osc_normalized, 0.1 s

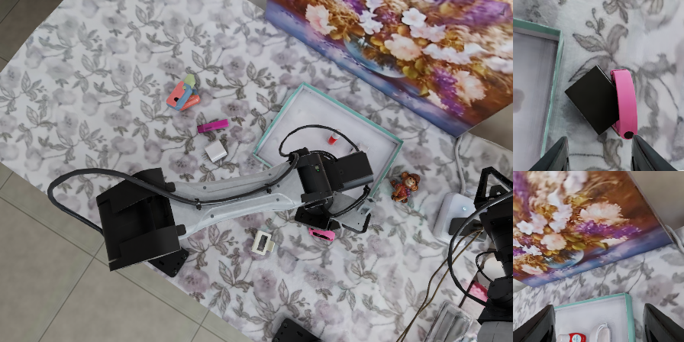R 443 -278 250, 83 37 -42, 1 -76 -65, 58. L 268 -80 90, -5 -40 -92, -98 -17 13, 41. Camera 161 21 769, 16 11 -98, 53 -85 -1

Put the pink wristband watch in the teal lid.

[0.000, 0.000, 0.000, 0.000, 0.000, 0.000, -0.18, -0.023, -0.012, -0.002, 0.017, 0.006, 0.007, 0.17]
